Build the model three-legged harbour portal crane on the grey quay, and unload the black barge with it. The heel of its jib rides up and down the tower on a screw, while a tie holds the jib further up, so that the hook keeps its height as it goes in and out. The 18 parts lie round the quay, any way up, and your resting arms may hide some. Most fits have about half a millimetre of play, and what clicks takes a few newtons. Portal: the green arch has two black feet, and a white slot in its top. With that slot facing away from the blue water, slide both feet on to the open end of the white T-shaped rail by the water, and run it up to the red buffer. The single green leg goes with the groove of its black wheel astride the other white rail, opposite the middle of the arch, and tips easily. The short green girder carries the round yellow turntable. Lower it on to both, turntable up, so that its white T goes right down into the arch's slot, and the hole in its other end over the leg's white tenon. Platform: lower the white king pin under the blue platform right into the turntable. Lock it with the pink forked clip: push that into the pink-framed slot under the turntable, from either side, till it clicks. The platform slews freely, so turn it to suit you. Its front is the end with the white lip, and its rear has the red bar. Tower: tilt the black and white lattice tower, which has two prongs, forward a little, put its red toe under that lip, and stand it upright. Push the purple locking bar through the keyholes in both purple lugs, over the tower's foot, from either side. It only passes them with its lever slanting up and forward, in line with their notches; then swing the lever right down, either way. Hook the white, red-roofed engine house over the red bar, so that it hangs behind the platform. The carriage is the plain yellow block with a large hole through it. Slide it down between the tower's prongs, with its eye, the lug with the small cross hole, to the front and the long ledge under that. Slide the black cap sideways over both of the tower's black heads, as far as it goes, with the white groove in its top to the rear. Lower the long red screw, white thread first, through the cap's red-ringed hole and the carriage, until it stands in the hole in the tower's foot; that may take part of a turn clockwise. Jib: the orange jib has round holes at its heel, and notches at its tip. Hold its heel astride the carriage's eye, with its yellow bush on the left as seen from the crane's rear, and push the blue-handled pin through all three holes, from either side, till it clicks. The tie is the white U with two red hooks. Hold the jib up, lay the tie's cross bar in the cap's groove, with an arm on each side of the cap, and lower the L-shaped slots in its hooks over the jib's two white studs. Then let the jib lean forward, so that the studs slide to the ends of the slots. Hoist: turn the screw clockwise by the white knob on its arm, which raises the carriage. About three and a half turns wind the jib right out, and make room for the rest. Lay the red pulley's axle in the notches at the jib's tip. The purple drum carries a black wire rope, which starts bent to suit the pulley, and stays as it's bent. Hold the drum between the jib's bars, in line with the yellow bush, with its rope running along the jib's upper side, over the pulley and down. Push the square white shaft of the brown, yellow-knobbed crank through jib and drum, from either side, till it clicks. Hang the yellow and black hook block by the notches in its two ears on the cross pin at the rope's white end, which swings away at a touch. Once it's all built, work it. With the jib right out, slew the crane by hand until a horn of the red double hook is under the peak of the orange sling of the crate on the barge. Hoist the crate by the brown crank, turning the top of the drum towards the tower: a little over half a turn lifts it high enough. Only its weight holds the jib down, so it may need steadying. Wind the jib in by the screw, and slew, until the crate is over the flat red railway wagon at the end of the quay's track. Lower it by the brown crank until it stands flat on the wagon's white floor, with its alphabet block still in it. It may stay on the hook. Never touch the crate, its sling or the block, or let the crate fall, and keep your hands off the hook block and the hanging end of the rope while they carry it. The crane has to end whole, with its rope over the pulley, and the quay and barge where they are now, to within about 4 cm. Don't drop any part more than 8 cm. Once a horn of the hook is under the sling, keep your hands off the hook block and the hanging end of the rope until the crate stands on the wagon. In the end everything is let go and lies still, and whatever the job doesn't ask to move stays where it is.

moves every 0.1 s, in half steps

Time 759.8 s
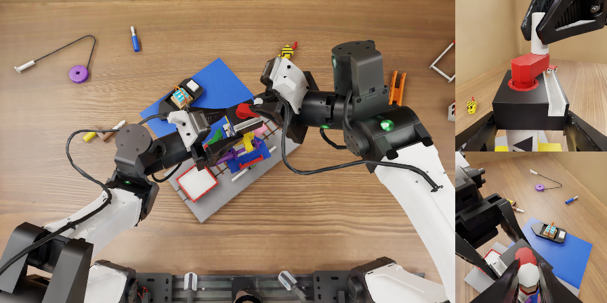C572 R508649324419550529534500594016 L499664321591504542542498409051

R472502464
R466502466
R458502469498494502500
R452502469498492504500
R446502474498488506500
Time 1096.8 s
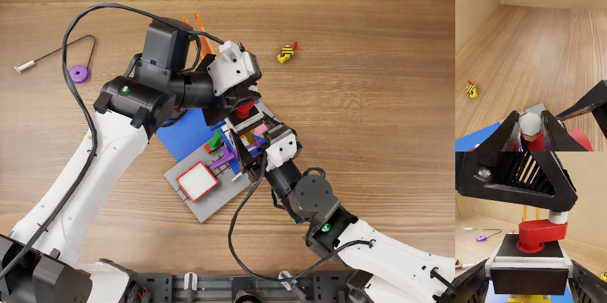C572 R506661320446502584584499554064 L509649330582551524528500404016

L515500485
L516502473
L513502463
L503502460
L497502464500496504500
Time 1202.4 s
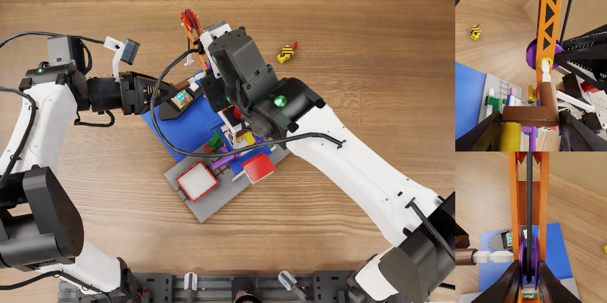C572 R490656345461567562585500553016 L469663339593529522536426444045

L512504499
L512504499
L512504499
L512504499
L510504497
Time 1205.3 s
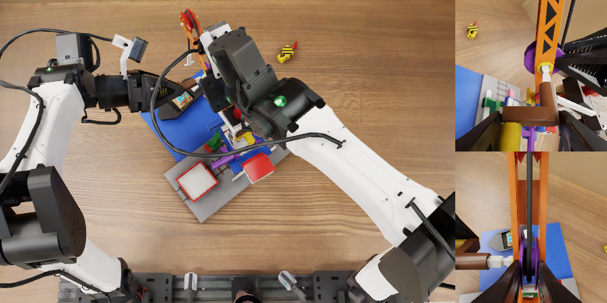C572 R490656345461568562585500553016 L472664340594529520535425444045

L500500506
L500500504
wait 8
L502500502
L506500504
L508502505
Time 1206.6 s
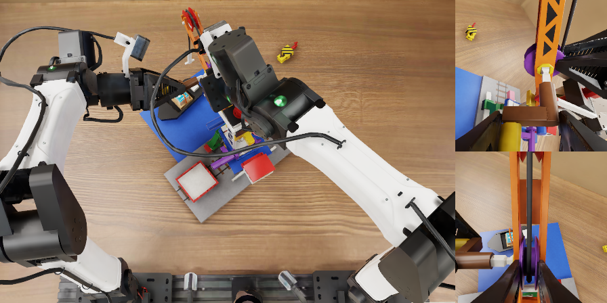C572 R490656345461567563585500553016 L473664341594529520535425443045

L508502505
L508502505
L510504503
R496502498 L510504503
R496502498 L510504501496498498490
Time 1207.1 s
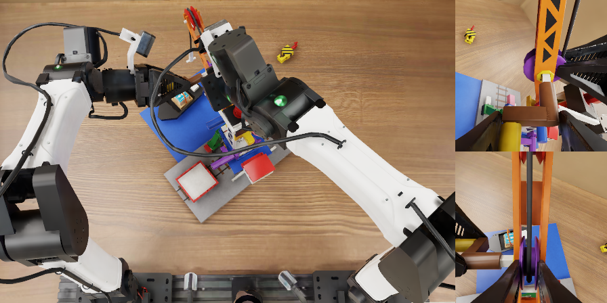C572 R491656346462567564586499551016 L475663342594529520535426442045

R496502496 L506506498494496498490
R492504493 L502506494494496498490
R491504491 L501506492492498499490
R491504491 L499506492
R491502491 L499504492
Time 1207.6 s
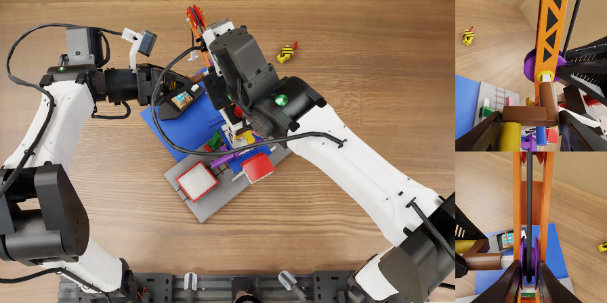C572 R491656346463567564586499551016 L476663343594527520534425443045

R490502493 L499504492
R490502493 L501504492
R490502493 L500504494
R492502493 L498504494
R492502493 L498504494
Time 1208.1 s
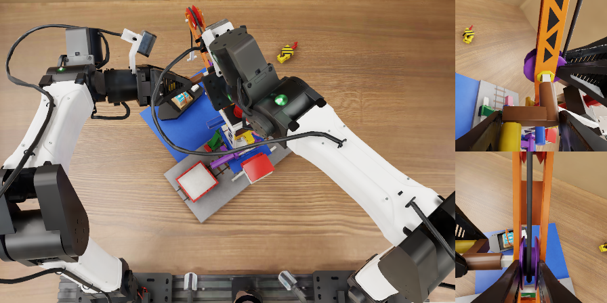C572 R491656346462567564586499552016 L476664342594527520534424444045

R494502496 L498504496
R496500496
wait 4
L502502502
L504502504502502500490
L506502506502504500490
L507500509
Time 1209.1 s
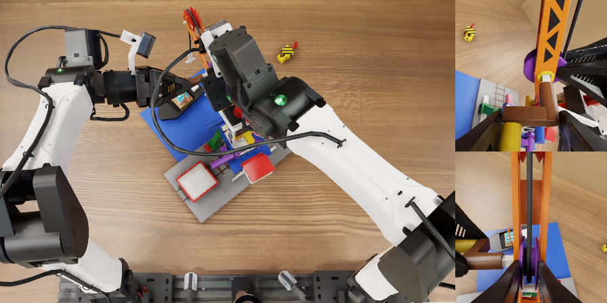C572 R490656345461568562585500553016 L475664342594528520535424445045

L507500511504506500490
R504498504 L507498511
R508498507 L507500513504504500490
R508498507 L507500513504504498490
R508498507 L507500511
R508498507 L507500511
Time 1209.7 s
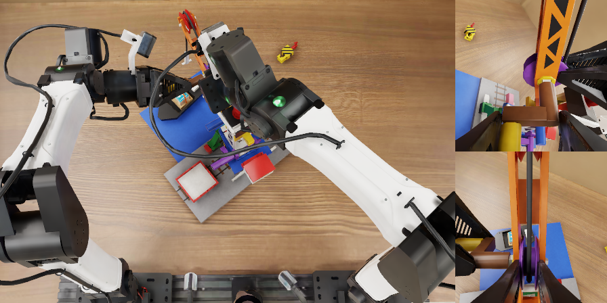C572 R489656344460568562584500554016 L475664342594529519535425444045

R508498507 L507500511
R506498504 L503500508
R506500504 L502500506
R506498504
R504500504
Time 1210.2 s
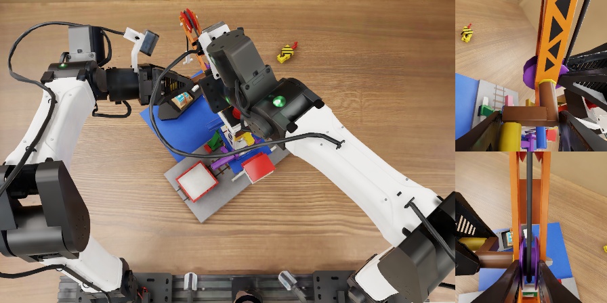C572 R490656345461568562585500553016 L476664343594528518533424444045

R504500504
R504500502
R504500502
R504500502
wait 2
R500500500
R498500500
R498500500500500500514
R500500500500500500510
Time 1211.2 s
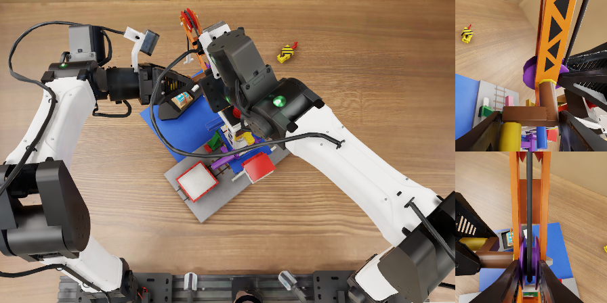C572 R489656345460568562584501554021 L476664343594528518533425443045

R500500500500500500507
R506500504
R506500504
R506500504
R506500504
R506500504
R506500504
R504500504
R504500504
R504500502
R504500502
R504500502
hold
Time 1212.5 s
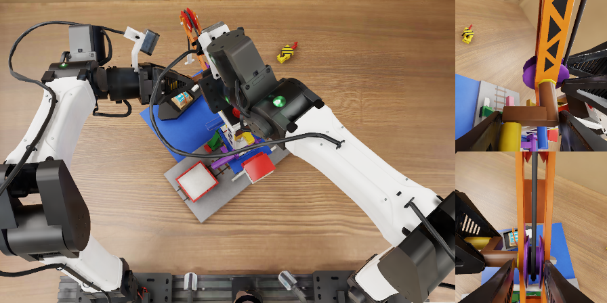C572 R489656345460567562584501554025 L476664343594528518534425443045

hold
hold
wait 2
R507490490
R511480481
R523460462
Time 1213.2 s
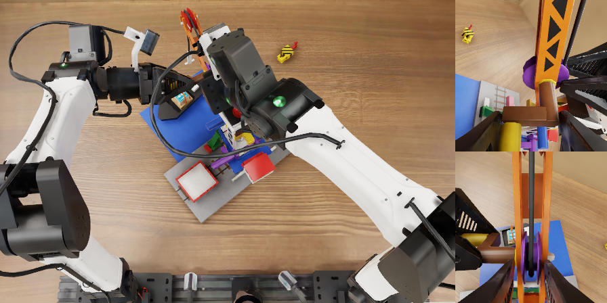C572 R490657343461569561585500553025 L476664343594528518534425443045

R532436446
R541428465504508506500
R547438491504518506500
R546464533501532508505
R544478565501542510505
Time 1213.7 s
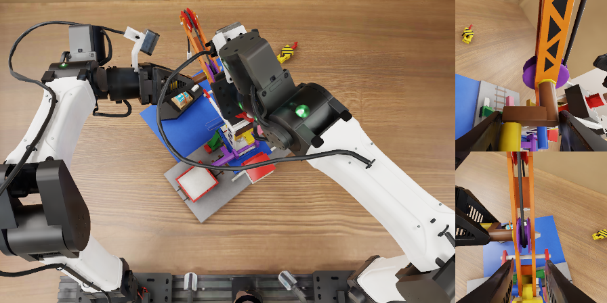C572 R497647339465568564588501547028 L476664343594528518534425443045

R538484563501538508500
R541504569498540506500
R545510573498542506500
R540502563500536506500
R546504565502540506507
